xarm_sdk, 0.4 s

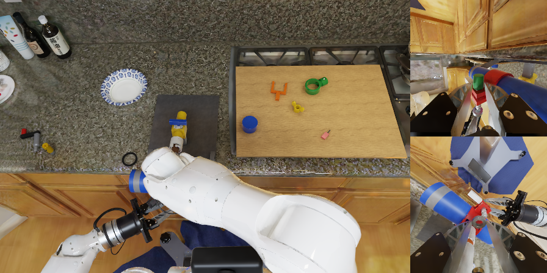R 291 154 155, 20 13 -97, -63 78 -3, 28. L 285 176 48, 43 -90 -1, 90 43 -1, 24. Camera -12 0 1031, 49 6 -87, 0 -100 -7
right.set_servo_cartesian([291.0, 154.0, 155.0, -178.4, 14.0, -140.5])
right.set_gripper_position(278)
left.set_servo_cartesian([284.7, 175.9, 48.1, -117.7, 89.0, 177.8])
left.set_gripper_position(240)

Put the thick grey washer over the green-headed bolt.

right.set_servo_cartesian([287.5, 164.3, 145.5, -179.1, 13.9, -140.1])
right.set_gripper_position(0)
left.set_gripper_position(0)
